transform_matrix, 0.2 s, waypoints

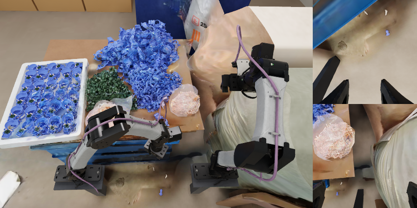R 273 -358 761, 47 -1 -88, -1 -100 0, 90. L 102 -33 433, -6 8 -99, -53 -85 -4, 35. Camera -192 -11 1335, 55 -3 -83, -2 -100 3
right matrix: 0.882 -0.013 0.471 0.273 -0.010 -1.000 -0.009 -0.358 0.471 0.003 -0.882 0.761; gripper: 0.090
left matrix: 0.845 -0.531 -0.056 0.102 -0.526 -0.846 0.085 -0.033 -0.093 -0.042 -0.995 0.433; gripper: 0.035

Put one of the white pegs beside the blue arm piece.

right matrix: 0.882 -0.013 0.472 0.273 -0.010 -1.000 -0.009 -0.358 0.472 0.003 -0.882 0.761
left matrix: 0.689 -0.725 0.002 0.089 -0.721 -0.685 0.098 -0.031 -0.070 -0.069 -0.995 0.411; gripper: 0.036
